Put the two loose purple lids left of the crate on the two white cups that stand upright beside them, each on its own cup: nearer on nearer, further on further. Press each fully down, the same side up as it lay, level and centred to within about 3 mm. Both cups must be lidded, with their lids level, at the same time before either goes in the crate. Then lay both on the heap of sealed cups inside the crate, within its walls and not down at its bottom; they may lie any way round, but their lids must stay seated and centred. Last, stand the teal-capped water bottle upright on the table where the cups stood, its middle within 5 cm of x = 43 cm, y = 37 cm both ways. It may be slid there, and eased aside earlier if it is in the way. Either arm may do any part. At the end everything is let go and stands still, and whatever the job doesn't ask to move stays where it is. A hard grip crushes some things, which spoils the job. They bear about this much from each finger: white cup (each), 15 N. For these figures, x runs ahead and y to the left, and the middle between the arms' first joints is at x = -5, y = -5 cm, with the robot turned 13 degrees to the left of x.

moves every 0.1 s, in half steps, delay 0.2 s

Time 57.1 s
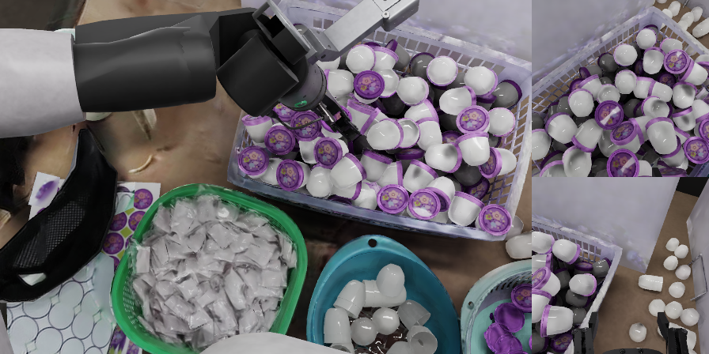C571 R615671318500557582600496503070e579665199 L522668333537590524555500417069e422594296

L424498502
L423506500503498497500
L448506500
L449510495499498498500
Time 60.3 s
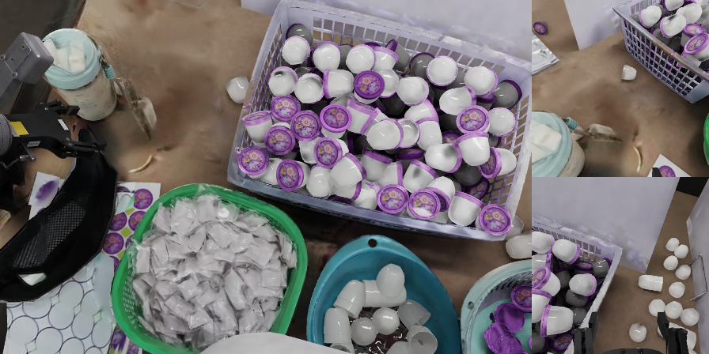C571 R615671318500557582600496503070e579665199 L430689336551576540561500421069e383594243

L451522526503500497500
L435528534503496497500
L456524520
L462522527501498498500
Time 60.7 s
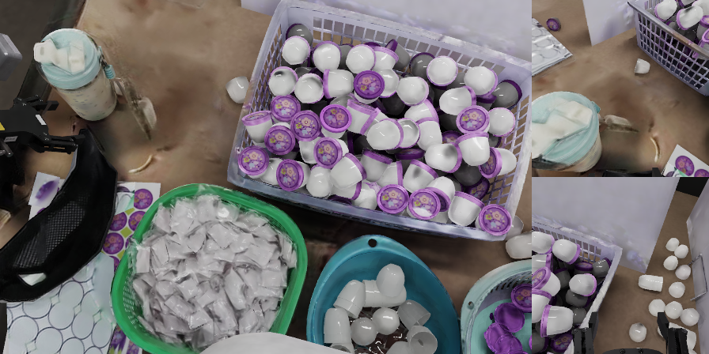C571 R615671318500557582600496503070e579665199 L420693341552574542562500422069e384595248

L463522533
L455528533502498499500
L466522528
L478518516
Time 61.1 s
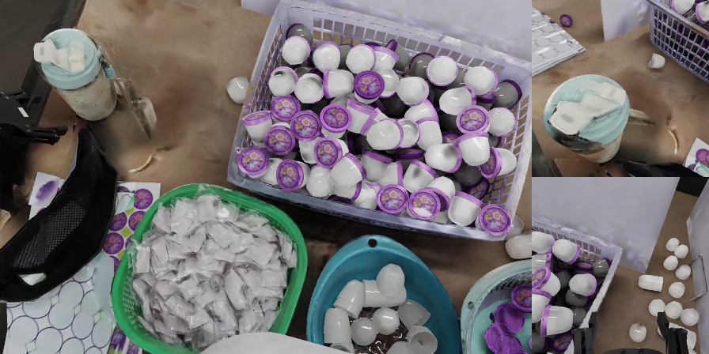C571 R615671318500557582600496503070e579665199 L413697347553572544563500422069e386598254

L488516518499500498500
L494516516
L494516516502498499500
L495512514
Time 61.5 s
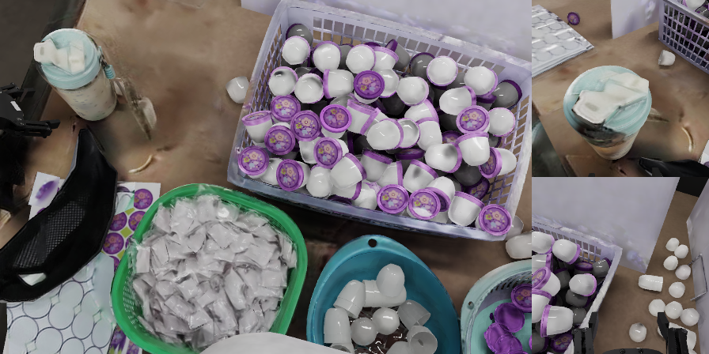C571 R615671318500557582600496503070e579665199 L410700350554572544563500422069e388601259

L496512509
L498510509
L498508509499500498500e506518507
L498508509e506520507
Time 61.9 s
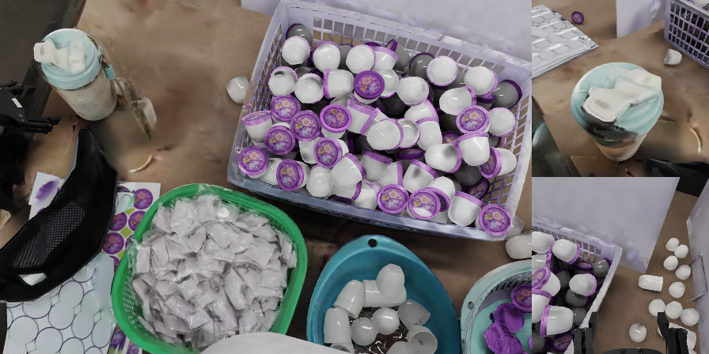C571 R615671318500557582600496503070e579665199 L409702353554571545564501423069e390604262

L496510509
L499508504
L501500504
hold
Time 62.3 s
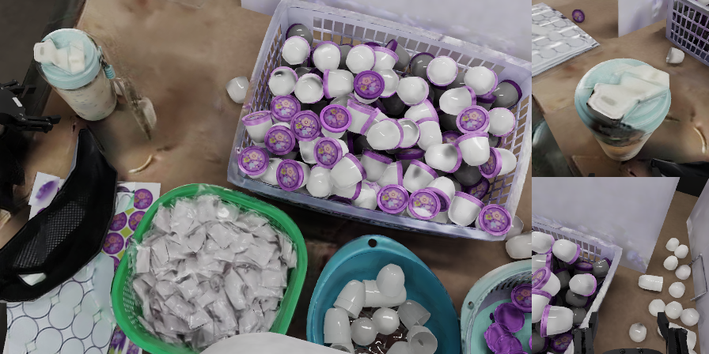C571 R615671318500557582600496503070e579665199 L408704354554571545564500423070e391606263

hold
L514516513
L527532522
L537538523
L533532522
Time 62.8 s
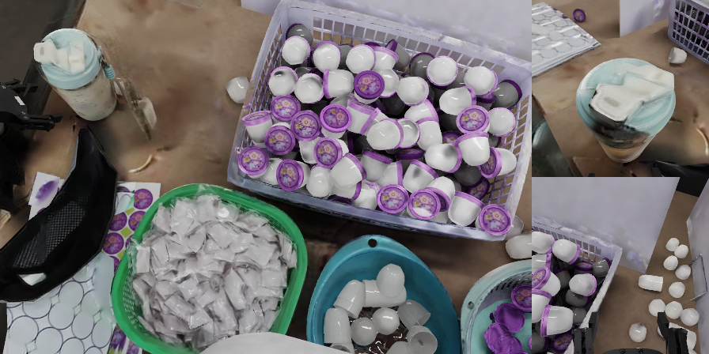C571 R615671318500557582600496503070e579665199 L410706356554571545564500423070e392608265

L532518518
L533508516
L549502512
L570498512
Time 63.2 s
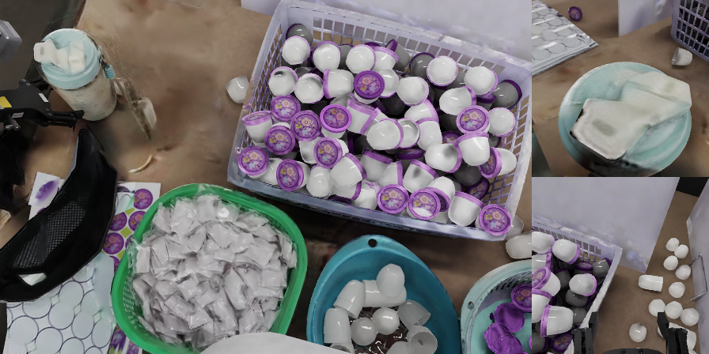C571 R615671318500557582600496503070e579665199 L416711360554571545564500423070e395611269

L582496511
L579496509
L579498509
L581498509e505512503
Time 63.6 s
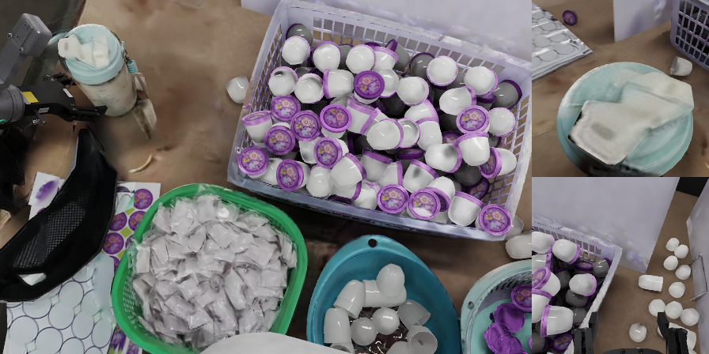C571 R615671318500557582600496503070e579665199 L426711362553571546565501424071e396611270

L581496509e507514504
L579496509
L552500502
L546498502
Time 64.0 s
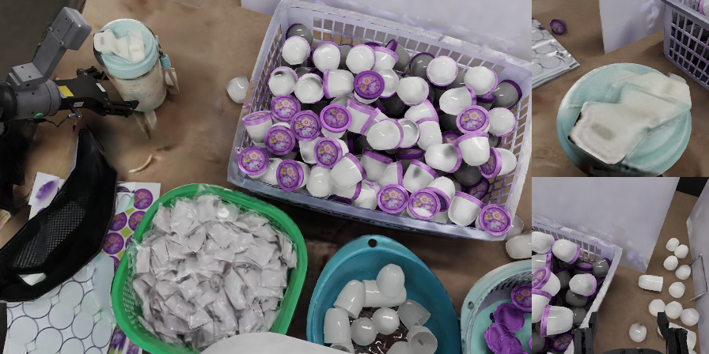C571 R615671318500557582600496503070e579665199 L441711364553571546565501424071e397612271

L543498507
L550496507
L540496503
L530496502
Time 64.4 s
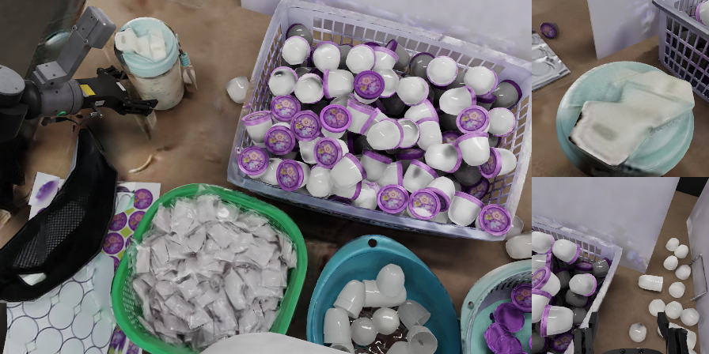C571 R615671318500557582600496503070e579665199 L449711365554571545564500423071e398613273

L526498503
L528498503
L526496503
L521496502
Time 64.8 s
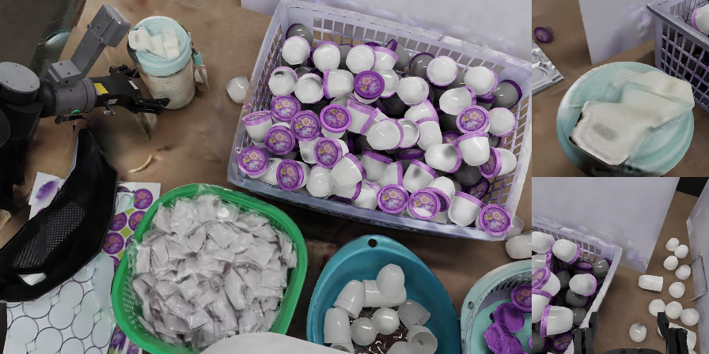C571 R615671318500557582600496503070e579665199 L453711365553571545564500423071e399613274

L521496502
L521496502
L521496502
L517496502
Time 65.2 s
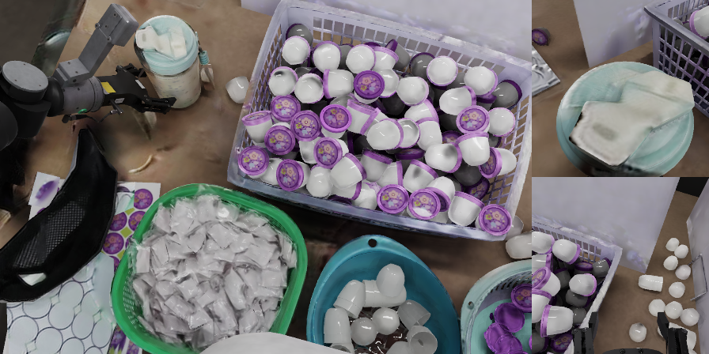C571 R615671318500557582600496503070e579665199 L455711366553572545564500423071e400614275

L511496501
L509496502
L509498502
L509498502
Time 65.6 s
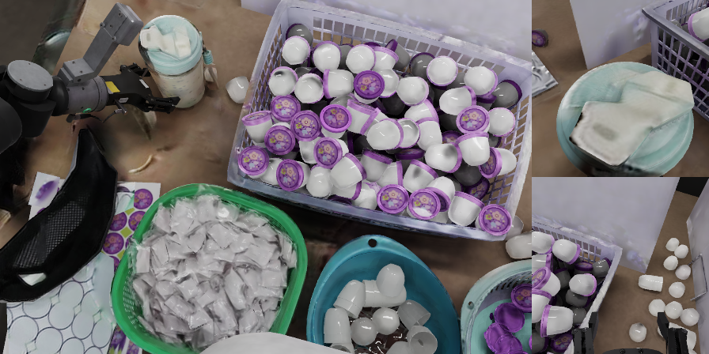C571 R615671318500557582600496503070e579665199 L456711366554571545564500423071e400614275

L506496500
L502498501
hold
hold
hold
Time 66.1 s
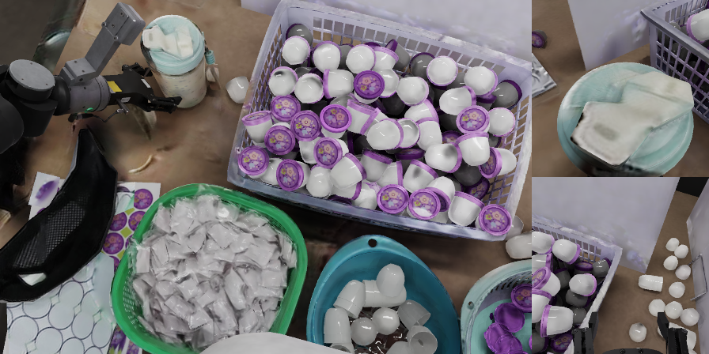C571 R615671318500557582600496503070e579665199 L457711366554571545564500423071e400614275

L489486489
L475472478
L464450473502500499500
L460436474
L468434480
L473440485
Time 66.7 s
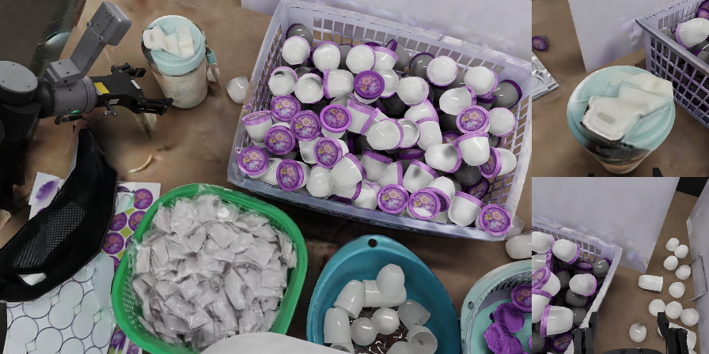C571 R615671318500557582600496503070e579665199 L453704362555570545563500423071e396609270

L485466490
L491488496
L495502497
L496502499
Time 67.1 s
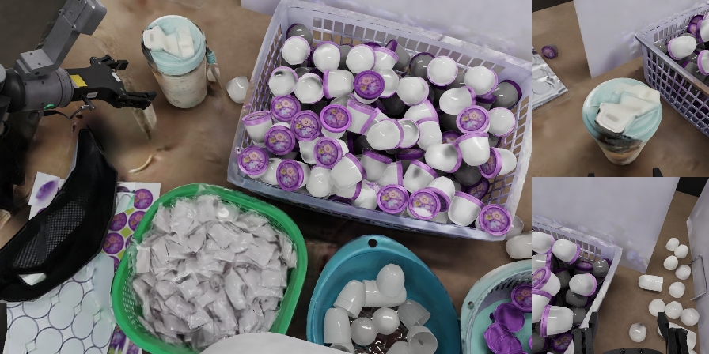C571 R615671318500557582600496503070e579665199 L450694359555570545564500423071e391604264

L496502499
L496502499
L496502499
hold
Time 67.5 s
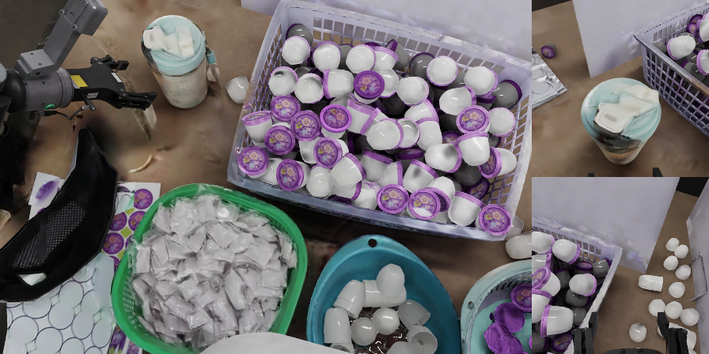C571 R615671318500557582600496503070e579665199 L450694359555570545564500423071e391604264

hold
hold
hold
hold
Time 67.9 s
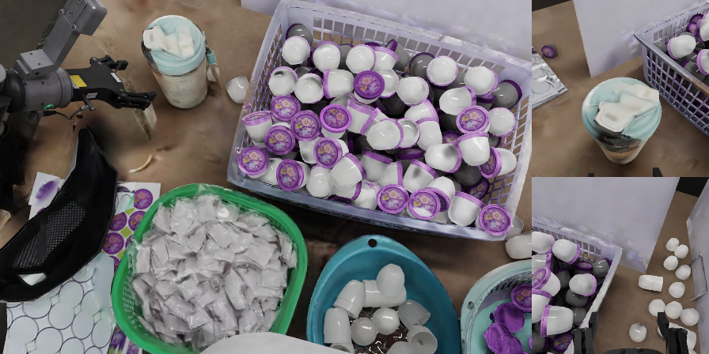C571 R615671318500557582600496503070e579665199 L449694359555570545564500423071e391604264

hold
hold
hold
hold
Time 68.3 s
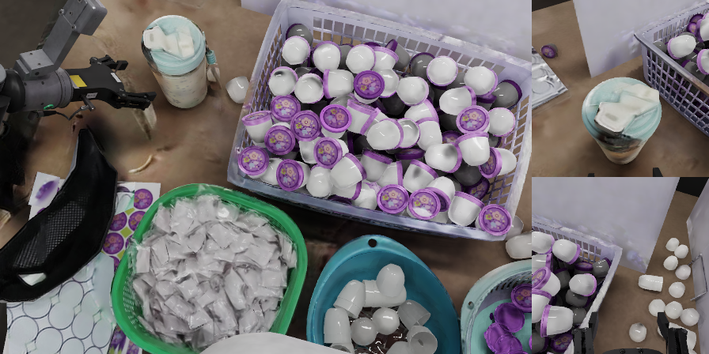C571 R615671318500557582600496503070e579665199 L449694359555570545564500423071e391604264

hold
hold
hold
hold
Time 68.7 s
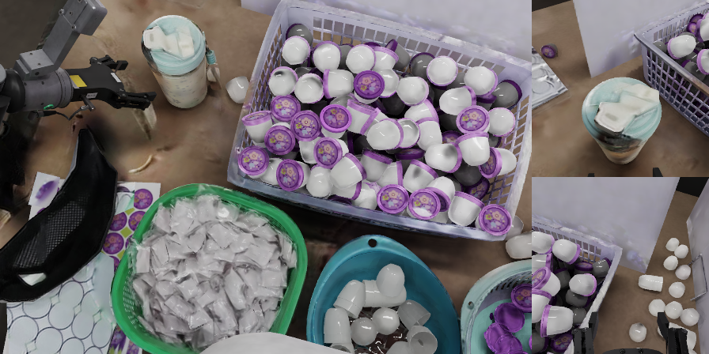C571 R615671318500557582600496503070e579665199 L449694359555570545564500423071e391604264

done
